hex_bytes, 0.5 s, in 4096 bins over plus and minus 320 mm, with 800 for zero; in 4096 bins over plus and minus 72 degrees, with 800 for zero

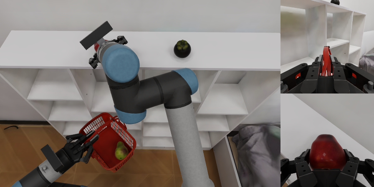R -125 447 478, -30 57 77, 78 -32 54, 63. L -184 669 239, 71 6 70, 70 0 -71, 15. Camera 971, 0 84 55, 100 0 0

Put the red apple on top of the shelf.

7F58048287F97F58071D4800800800800800800FFF
